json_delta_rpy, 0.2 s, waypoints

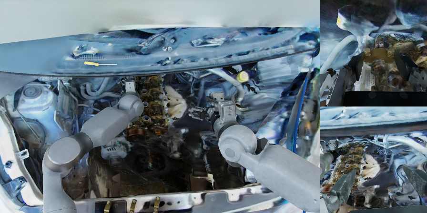R 546 -219 1116, 81 12 -58, 14 -99 -1, 88. L 854 53 860, 86 0 -51, 0 -100 0, 54. Camera 49 -42 1960, 50 -2 -87, -7 -100 -1

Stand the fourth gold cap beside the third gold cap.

{"left": {"position": {"x": -22.5, "y": -6.4, "z": 32.9}, "rotation": {"roll": -0.3, "pitch": -0.7, "yaw": -2.3}, "grip": 0.41}}
